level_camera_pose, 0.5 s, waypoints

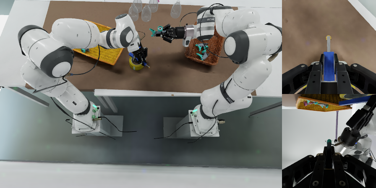R 110 853 709, -100 0 -6, 6 0 -100, 13. L 21 973 568, 35 89 -30, -64 0 -77, 20. Camera 1054, 0 94 33, 100 0 0
R527713427400500494506500400013 L505743392535589470436500423020

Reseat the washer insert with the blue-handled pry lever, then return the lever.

R527713427400500494506500400000 L511694410538588471435503424000
